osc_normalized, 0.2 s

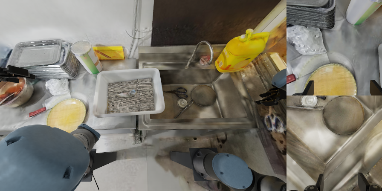R 340 -699 131, 12 12 -99, 71 -71 0, 57. L 375 534 313, 30 -15 -94, 8 -98 18, 88. Camera 80 -8 757, 42 0 -91, -1 -100 -1

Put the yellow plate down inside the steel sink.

[0.000, 0.000, 0.000, 0.000, 0.000, 0.000, -0.31, -0.189, 0.234, -0.381, -0.231, 0.090, 0.064, -1.00]
